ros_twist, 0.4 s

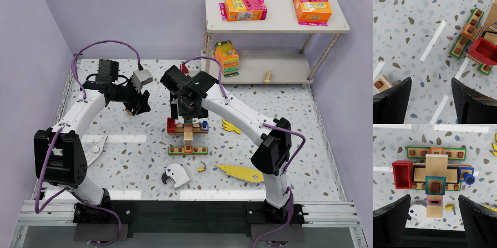R 300 4 188, 43 4 -90, 5 -100 -1, 70. L 370 168 162, 36 -68 -64, -86 -51 7, 59. Camera -170 15 961, 49 0 -87, 0 -100 1

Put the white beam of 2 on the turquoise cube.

right_twist: {linear: {x: 0.047, y: -0.071, z: 0.015}, angular: {x: 0.44, y: -0.09, z: 0.48}}
right_gripper: {position: 0.071}
left_twist: {linear: {x: 0.043, y: 0.074, z: -0.038}, angular: {x: 0.25, y: 0.21, z: 0.59}}
left_gripper: {position: 0.059}
